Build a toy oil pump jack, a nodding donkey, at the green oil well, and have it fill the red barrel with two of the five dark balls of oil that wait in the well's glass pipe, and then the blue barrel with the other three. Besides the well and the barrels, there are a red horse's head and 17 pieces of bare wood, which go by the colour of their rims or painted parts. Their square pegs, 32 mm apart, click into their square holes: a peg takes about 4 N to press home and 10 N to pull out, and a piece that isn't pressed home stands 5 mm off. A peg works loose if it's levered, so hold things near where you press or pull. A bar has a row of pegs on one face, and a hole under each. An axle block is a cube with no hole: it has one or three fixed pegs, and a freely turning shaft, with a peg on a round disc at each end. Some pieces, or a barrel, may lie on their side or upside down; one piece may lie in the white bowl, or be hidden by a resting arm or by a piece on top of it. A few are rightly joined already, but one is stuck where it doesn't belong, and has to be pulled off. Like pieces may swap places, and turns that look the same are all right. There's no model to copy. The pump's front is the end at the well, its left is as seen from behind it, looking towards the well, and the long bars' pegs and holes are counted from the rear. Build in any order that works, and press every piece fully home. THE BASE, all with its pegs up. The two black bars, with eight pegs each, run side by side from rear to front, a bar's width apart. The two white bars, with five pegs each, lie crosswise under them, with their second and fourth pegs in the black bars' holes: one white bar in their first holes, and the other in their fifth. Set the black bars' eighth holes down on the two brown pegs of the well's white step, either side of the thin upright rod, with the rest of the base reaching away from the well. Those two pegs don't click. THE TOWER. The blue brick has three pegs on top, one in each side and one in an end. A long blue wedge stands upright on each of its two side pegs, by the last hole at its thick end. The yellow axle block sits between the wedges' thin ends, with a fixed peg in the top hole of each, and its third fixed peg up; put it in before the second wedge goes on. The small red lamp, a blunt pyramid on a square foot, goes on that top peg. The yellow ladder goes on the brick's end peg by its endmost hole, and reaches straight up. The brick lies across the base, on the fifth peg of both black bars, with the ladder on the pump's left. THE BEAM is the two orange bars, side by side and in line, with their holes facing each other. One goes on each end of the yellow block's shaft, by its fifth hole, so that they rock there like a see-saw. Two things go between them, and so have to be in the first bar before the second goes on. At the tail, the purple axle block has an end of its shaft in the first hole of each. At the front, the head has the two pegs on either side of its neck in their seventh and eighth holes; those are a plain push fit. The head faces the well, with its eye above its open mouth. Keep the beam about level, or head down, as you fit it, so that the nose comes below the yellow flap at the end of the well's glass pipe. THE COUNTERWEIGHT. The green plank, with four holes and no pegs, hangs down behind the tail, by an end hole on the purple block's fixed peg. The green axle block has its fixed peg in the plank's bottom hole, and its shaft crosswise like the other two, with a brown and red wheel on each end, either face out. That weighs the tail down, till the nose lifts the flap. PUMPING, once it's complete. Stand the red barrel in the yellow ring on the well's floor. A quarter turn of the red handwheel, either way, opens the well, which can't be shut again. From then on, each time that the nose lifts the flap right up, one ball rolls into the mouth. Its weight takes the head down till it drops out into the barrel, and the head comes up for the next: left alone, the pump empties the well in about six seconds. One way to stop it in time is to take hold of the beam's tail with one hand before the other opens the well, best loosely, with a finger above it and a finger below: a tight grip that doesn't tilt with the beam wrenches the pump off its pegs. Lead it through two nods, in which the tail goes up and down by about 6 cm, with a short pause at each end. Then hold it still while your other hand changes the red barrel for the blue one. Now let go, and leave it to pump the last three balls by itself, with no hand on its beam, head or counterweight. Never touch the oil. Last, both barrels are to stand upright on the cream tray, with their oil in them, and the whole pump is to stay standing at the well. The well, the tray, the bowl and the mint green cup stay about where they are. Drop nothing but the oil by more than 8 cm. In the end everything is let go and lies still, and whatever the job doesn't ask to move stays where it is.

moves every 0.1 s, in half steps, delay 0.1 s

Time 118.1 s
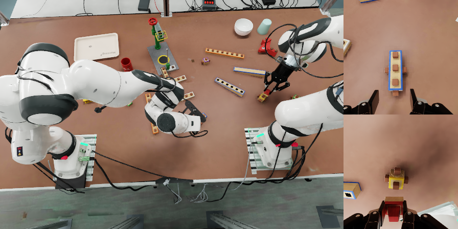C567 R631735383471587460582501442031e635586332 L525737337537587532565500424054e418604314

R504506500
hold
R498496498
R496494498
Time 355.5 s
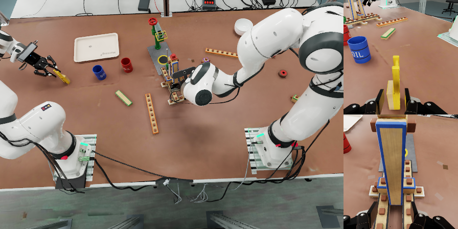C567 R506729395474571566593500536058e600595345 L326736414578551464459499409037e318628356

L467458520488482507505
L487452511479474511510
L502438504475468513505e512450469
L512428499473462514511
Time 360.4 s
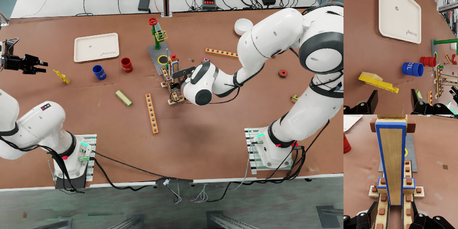C567 R506729396475571566593500536058e600595345 L324717411573563526561422516057e340595330

L505496486475456490500
L507492484475456488500
L509490482475456488500
L507490482475454487500
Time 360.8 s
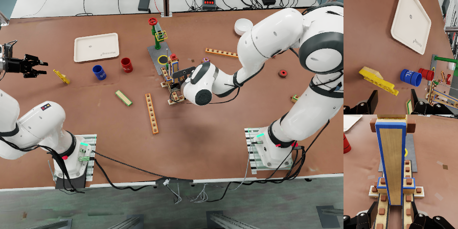C567 R506729396475571566593500536058e600595345 L324718410571562534549423539057e342594328

L507492484475454487500
L507492484475454485500
L507492484475456485500
L507492484477456483500
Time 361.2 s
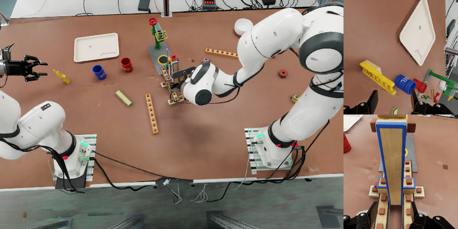C567 R506729396475571566593500536058e600595345 L325718409567562542531426560057e344592325

L507492486477456483500
L507490486477456481500
L507490484479456481500
L507490484479456481500
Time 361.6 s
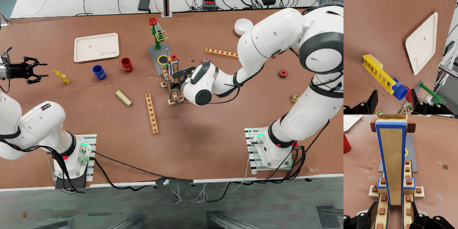C567 R506729396475571566593500536058e600595345 L325718408562561549508432573057e347590323

L507490484479456479500
L507488484479456477500
L505488484481456477500
L503488486481456477500
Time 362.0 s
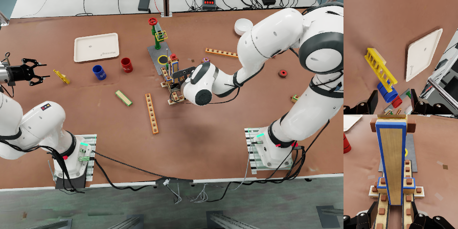C567 R506729396475571566593500536058e600595345 L326718407558559556483442579057e350589320

L503488484483456475500
L505488484484458473500
L505488484484458473500
L503488484484458473500
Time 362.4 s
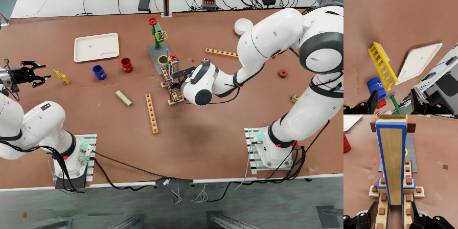C567 R506729396475571566593500536058e600595345 L326718406552557563457454578057e352588318

L503492486486458471500
L503498486486458471500
L503516484488458471500
L503534482488458469500
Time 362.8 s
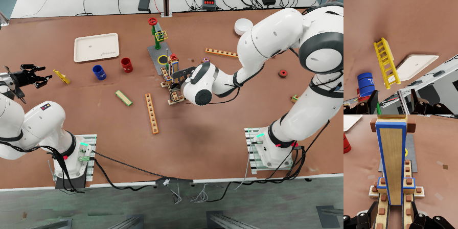C567 R506729396475571566593500536058e600595345 L327719405547555569435469569057e353588316

L503552482490462469500
L503562484490466471500
L499566488491474475500
L496564494493478478500
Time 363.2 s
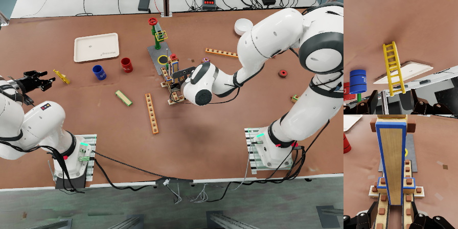C567 R506729396475571566593500536058e600595345 L328724403540553575418483555057e352588317

L494558498493482482500
L494550498495486484500
L494540500497490488500
L492534502499492490500
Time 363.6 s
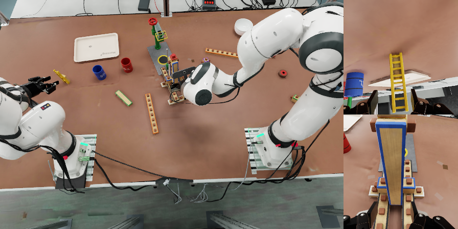C567 R506729396475571566593500536058e600595345 L329732401537552577412493547057e347590321

L492526506500494492500
L492524508500494492500
L492524508502494492500
L492524508503494490500
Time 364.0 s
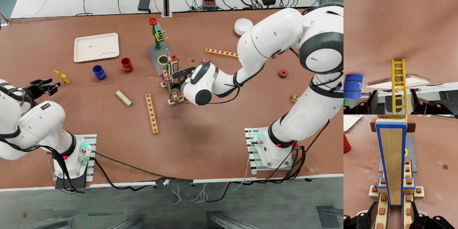C567 R506729396475571566593500536058e600595345 L329735400536552578410497543057e344591324

L492520508502496492500e474518531
L491514510504498494500e478516527
L493510512
L497508514
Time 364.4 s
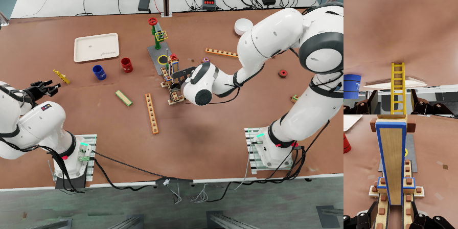C567 R506729396475571566593500536058e600595345 L328737400534551579408500540057e343592325

L499508514
L497508514
L497508510
L498508506
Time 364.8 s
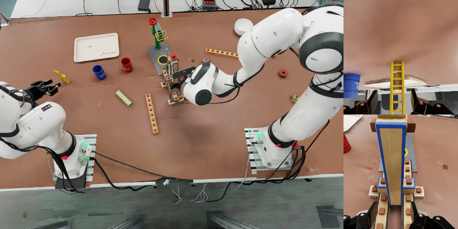C567 R506729396475571566593500536058e600595345 L328737401535550579409500541057e342593326

L498506504
L500504500
hold
hold
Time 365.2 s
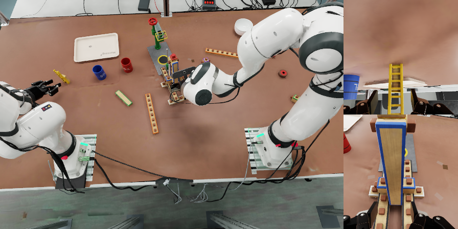C567 R506729396475571566593500536058e600595345 L328738401536550579409500541057e340594328

L502494498
L502494498
L502494498
L502494498
L502494498
L502494498
L502494498
L504498504
L505502510
L513510521
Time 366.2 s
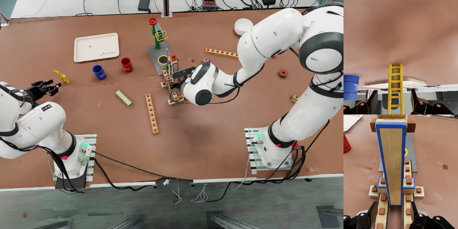C567 R506729396475571566593500536058e600595345 L327738402536550579409500541057e340594328

L518518531
L522526537
L520534537
L516540533
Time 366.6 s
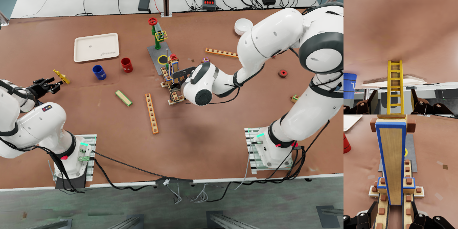C567 R506729396475571566593500536058e600595345 L330738406535548580408499540057e341594330

L508542529494502500500
L505542524494502500500
L503540522494502500500
L503536520
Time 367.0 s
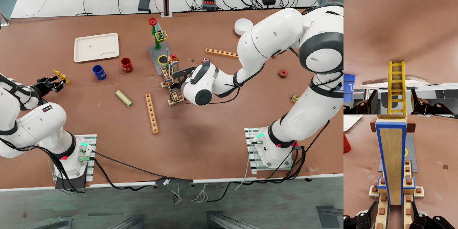C567 R506729396475571566593500536058e600595345 L332740409535548580408499540057e340596333

L503536520
L503534518
L503532516
L501530514
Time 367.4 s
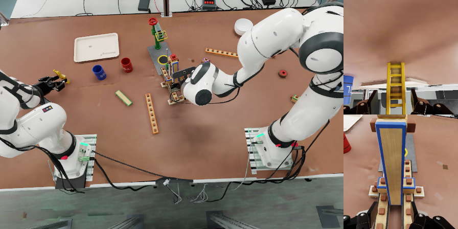C567 R506729396475571566593500536058e600595345 L333742411535548580408500540057e339597335

L501528510
L500526508
L500526506
L498526506
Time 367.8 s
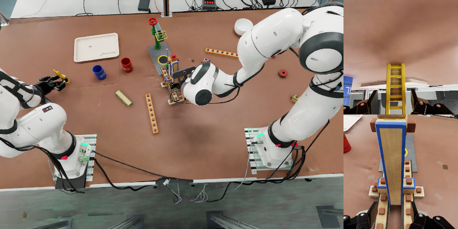C567 R506729396475571566593500536058e600595345 L333742412535548580409500540057e339598336

L498524506
L500522506
L500516506
L498510502
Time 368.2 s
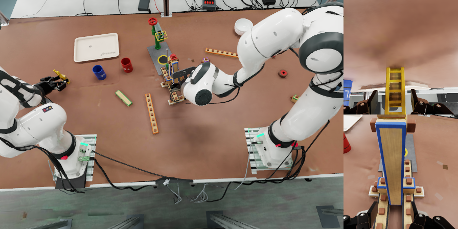C567 R506729396475571566593500536058e600595345 L333745413536550579409500541057e338599337

hold
L496498498
L498494498
L498492498
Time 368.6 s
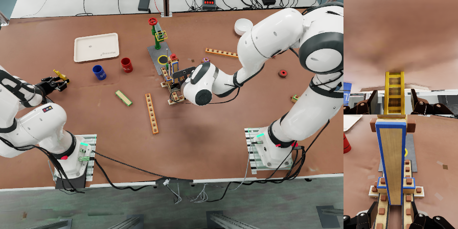C567 R506729396475571566593500536058e600595345 L333746413536550579409501541057e337600339

L498492498
L498492498
L500492498
L500492498
L502492498
L502492498500500502460
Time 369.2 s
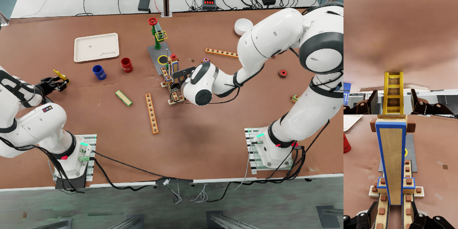C567 R506729396475571566593500536058e600595345 L333746413536550579409500541057e337600339

L502492498500500502460
L502492498500500500460
L502494498500500500460
L502494498500500500468
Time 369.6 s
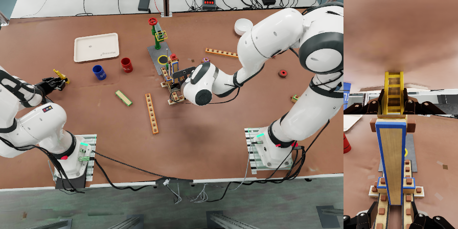C567 R506729396475571566593500536058e600595345 L333746413536550579409500541032e337600338

L504496496500500500468
L504498496500500500468
L502498496
hold
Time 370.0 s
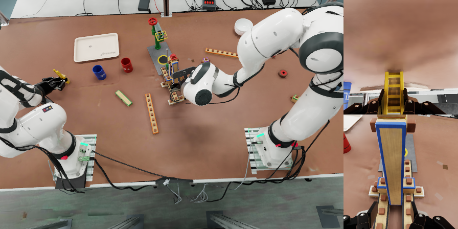C567 R506729396475571566593500536058e600595345 L333745413536550579409500541032e337599338

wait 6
L500494500
L500488500
L500474500
R498500500 L502460500
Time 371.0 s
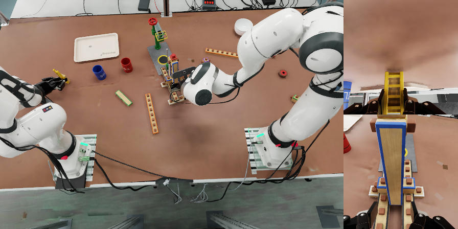C567 R506729396475571566593500536058e600595345 L333745413535550579409499541032e338598337

L504442498
L506432496
L508442494
L512448493
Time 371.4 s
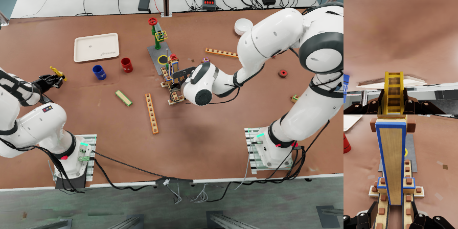C567 R506729396475571566593500536058e600595345 L331738414533549580408498540032e342595333

L515456491496504496490
L514464493496506496490
L514468493496506496490
L512472495496506496490
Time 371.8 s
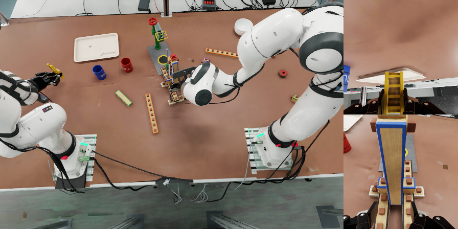C567 R506729395475571566593500536058e600595345 L332732413533549581408497539032e347592327

L512476495494506496490
L512476497494506496490
L512476497494506496490
L512480497496506498490
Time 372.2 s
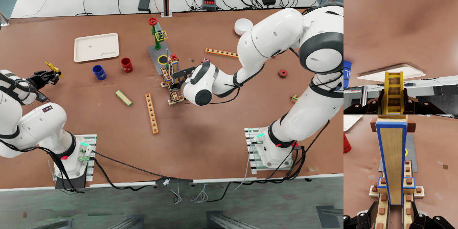C567 R506729395475571566593500536058e600595345 L332728413533549581408498539032e349590325

L512486497496506498490
L512492497496506496490
L512496497494506496490
L512496497494506496490
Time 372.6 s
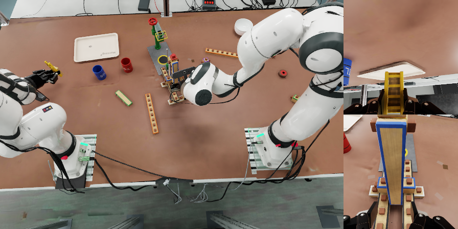C567 R506729395475571566593500536058e600595345 L332727413533549581408497539032e351589323

L510496497496504496490
L508496500
L506496500
L504498500
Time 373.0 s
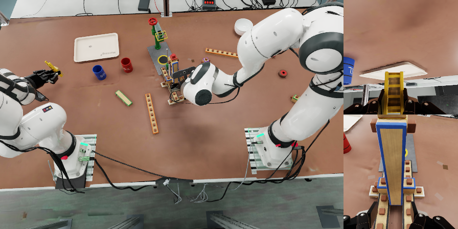C567 R506729396475571566593500536058e600595345 L333726413535550580409499541032e351589322

hold
hold
hold
hold
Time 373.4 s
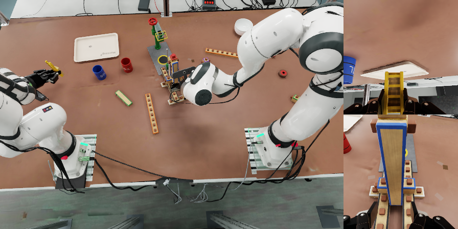C567 R506729396475571566593500536058e600595345 L333726413535550579409499541032e351589322

R500506504
R498510508
R493522518
R488532527
R484544535
R480552535
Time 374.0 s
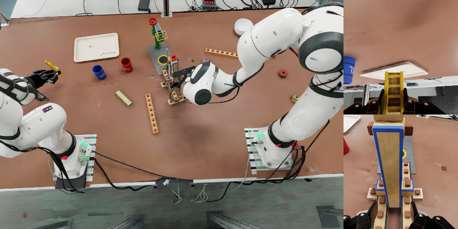C567 R506729398475570567594500535058e599596346 L333726413535550579409499541032e351589322

R478556531
R476554527
R479548523
R479540521
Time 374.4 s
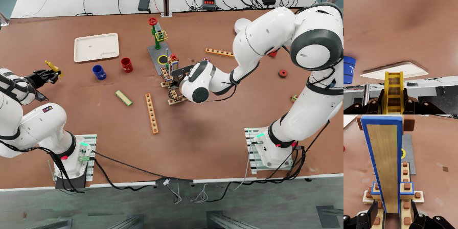C567 R505733401476571567594499535058e597598350 L333726413535550579409500541032e351589322

R481536517
R483534517
R485534515
R487532515
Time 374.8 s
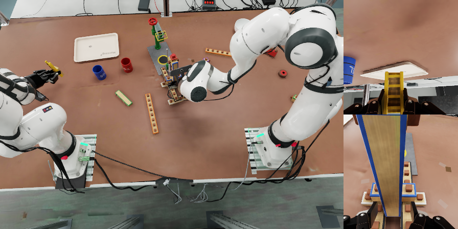C567 R504735403476571567594499535058e595600353 L333726413535550579409500541032e351589322

R487530513
R487526509
R490524507
R490522507
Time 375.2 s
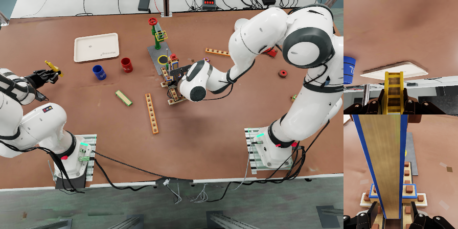C567 R503736404476571566594499535058e595601354 L333726413535550579409500541032e351589322

R492522506
R492522506
R494522506
R494518504
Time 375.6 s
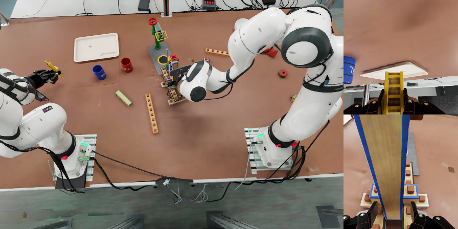C567 R503737405475571566593500535058e594602355 L333726413535550579409500541032e351589322

R496510504
hold
R500496502
R502492500
